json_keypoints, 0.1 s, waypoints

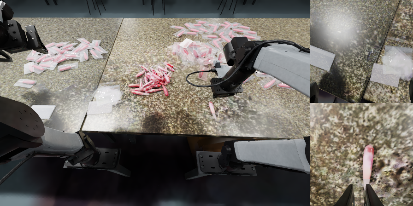R 246 -241 108, 19 2 -98, 12 -99 0, 14. L 233 406 314, 46 19 -87, 39 -92 1, 98. Camera -90 0 548, 55 3 -83, 4 -100 -2
{"right": {"points": [223.1, -243.9, 226.2, 243.8, -224.5, 108.4, 247.8, -258.0, 108.5]}, "left": {"points": [177.9, 383.4, 418.1, 256.1, 351.8, 314.4, 209.6, 460.3, 313.4]}}

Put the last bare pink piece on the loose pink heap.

{"right": {"points": [199.8, -257.3, 167.3, 218.3, -226.1, 49.3, 225.0, -283.5, 49.3]}, "left": {"points": [177.9, 383.3, 418.2, 256.1, 351.3, 314.5, 210.2, 460.2, 313.6]}}
